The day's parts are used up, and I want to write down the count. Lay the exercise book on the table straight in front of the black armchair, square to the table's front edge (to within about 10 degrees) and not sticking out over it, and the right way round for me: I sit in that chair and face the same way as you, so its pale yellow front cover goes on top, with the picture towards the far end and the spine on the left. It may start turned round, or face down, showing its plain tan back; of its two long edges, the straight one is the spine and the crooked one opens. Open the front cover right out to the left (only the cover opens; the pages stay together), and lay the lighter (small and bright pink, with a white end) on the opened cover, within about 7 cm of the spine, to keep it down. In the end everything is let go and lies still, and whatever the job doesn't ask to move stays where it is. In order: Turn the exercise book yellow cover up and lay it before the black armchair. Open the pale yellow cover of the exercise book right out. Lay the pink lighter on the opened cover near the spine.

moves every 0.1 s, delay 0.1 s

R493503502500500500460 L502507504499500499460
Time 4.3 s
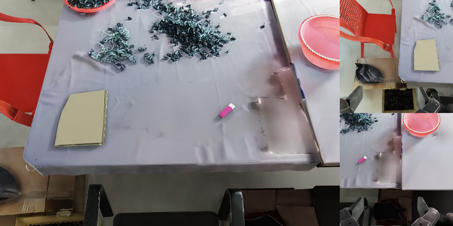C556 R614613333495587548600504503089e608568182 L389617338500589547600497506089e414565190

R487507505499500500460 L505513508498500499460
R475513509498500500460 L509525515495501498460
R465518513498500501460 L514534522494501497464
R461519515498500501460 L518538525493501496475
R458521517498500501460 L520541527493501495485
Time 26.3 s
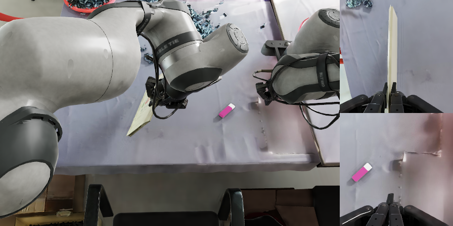C556 R581686390490599512599509504000e607552289 L493680381447583517580555477009e450571296

R537483485 L521516502503502511492
R540483484501498498500 L518517502503502511492
R545483484500498498500 L517518502503501512492
R537484484500498498500 L514516502502501509492
R538484484500498498500 L512515503501501507492
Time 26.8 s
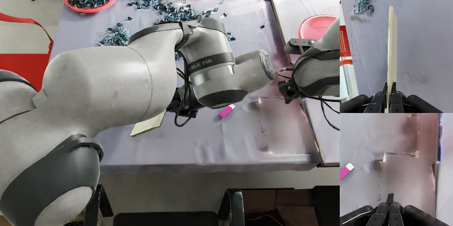C556 R596684391490599514599509505000e611551286 L499684380436574522571567478009e459581296

R539484483499498498500 L509513503501501506492
R544483482499498497500 L507511504501500505492
R536484482499498497500 L506509503500500504492
R536484482498498498500 L505508502
R537484482498498498500 L504507502
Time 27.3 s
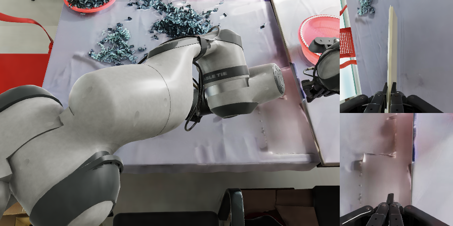C556 R611683391491598515599509505000e615550285 L501687381432569524566572479009e464589296

R542483483498498498500 L502506502
R534483485498498498500 L501505501
R532483486498498499500 L501504501
R527483487498498499500 L501503500
R525483488498498499500 L500502500
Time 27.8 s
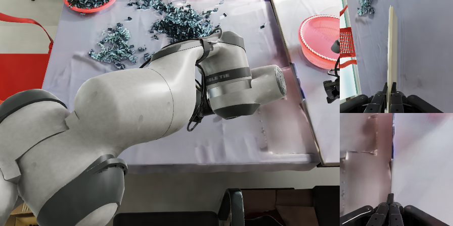C556 R625681389491599515600508505000e617550283 L502688381431569524566572480009e465591296

R523484488498498499500
R519485489498498499500
R513486489498498499500
R510487489498498499500
R507487490498498499500
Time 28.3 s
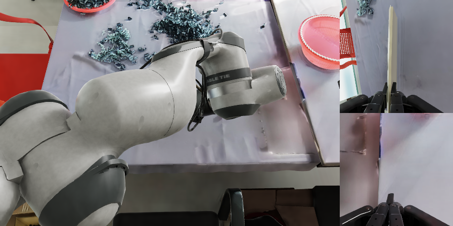C556 R633680389492599515600508505000e619550283 L502688381431569524565573478009e465592297

R507488490
R508488490
R508488490
R507488490
R504489490
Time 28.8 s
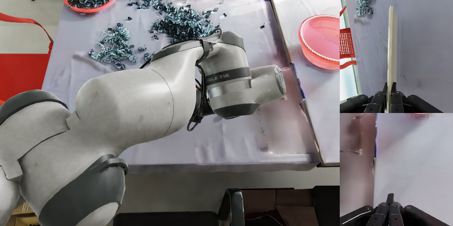C556 R637679389492599515600507505000e620550282 L502688381432569523566572478009e465592297

R501490490
R499490490
R498490491
R498490491
R499490492
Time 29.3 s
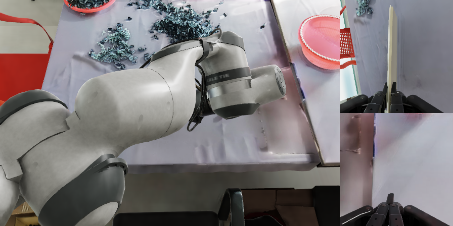C556 R637679388492599514600508505000e620549282 L502689381432569523566572478009e465592297

R499491493
R499494495
R498498496
R498501496
R499503496
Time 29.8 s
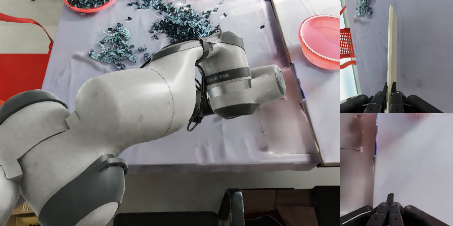C556 R637676387492599513600507506000e619548280 L502688381432569523566572478009e465592297

R500502498
hold
hold
R501500502
R501500502
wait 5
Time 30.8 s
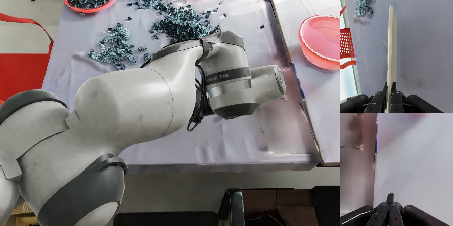C556 R637677386492599513600507506000e619548280 L502688381432569523566572478009e465591297

L499498500500500500532
L498496501500500500532
L497494501500500500530
L496493502500500500520
L503504499500500500511
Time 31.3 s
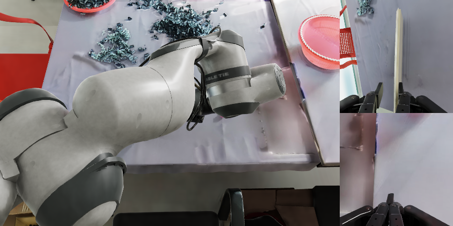C556 R637677386492599513600507506000e619548280 L501687381432569523566572478039e465591297

L510515497
L516528494
L520536494
L519534497
L519533500
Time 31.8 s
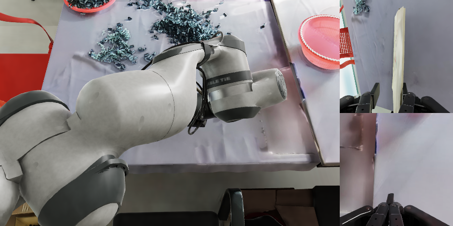C556 R637677386492599513600507506000e619548280 L504692378431569523565572476040e466593297

L518529502
L516526503502498499500
L514521503502498499500
L513519503502498497500
L512517502501498496500
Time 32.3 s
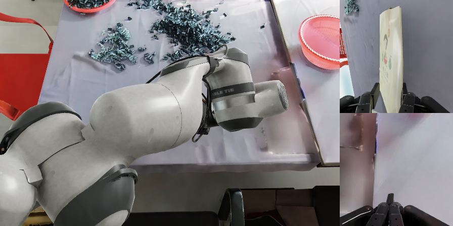C556 R637677386492599513600507506000e619548280 L506699378432569523565572476040e468599297

L512517502501498495500
L512517503501499494500
L511519504498499488500
L509520503496499482500
L504518502495498481500
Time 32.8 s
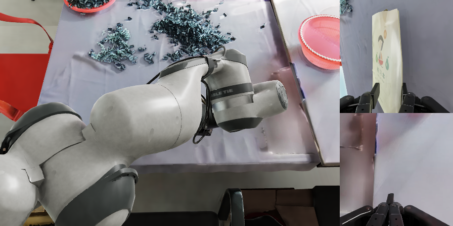C556 R637677386492599513600507506000e619548280 L510703378438575522571566474040e466598298

L500510500495498482500
L498504498496498488500
L500501496498499493500
L502502495499499496500
L504504495
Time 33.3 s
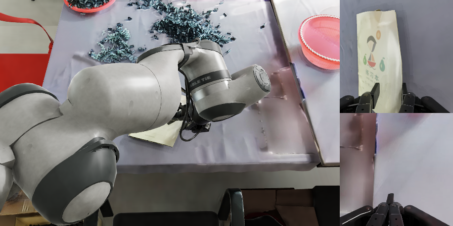C556 R637677386492599513600507506000e619548280 L509704379448584517579555473040e461592301

L504506497
L503506499
L502504500
L501502501
L500500502
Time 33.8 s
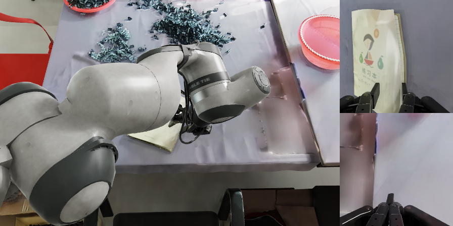C556 R637677386492599513600507506000e619548280 L510706378450585516580553473040e461591301

L500500502
hold
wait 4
L501500500501503502500
L502500500501506503500
L500497501502508503500
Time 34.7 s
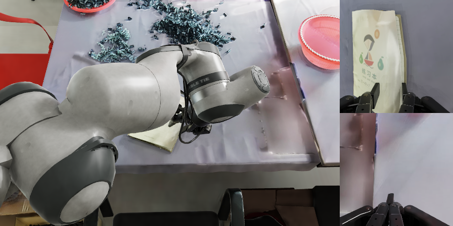C556 R637677386492599513600507506000e619548280 L510706378450585517581553473040e461591301

L497495503502509504500
L493487505501508504500
L490479506500506503500
L487470508500505501500
L484464509499505500500
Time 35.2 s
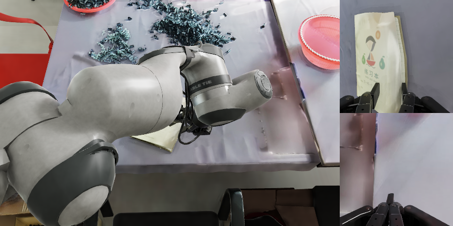C556 R637677386492599513600507506000e619548280 L509703379449584521579555471040e460587299

L478458510498504498500
L473456511497504497500
L466459513496504496500
L462463512495504495500
L465473509495503494500
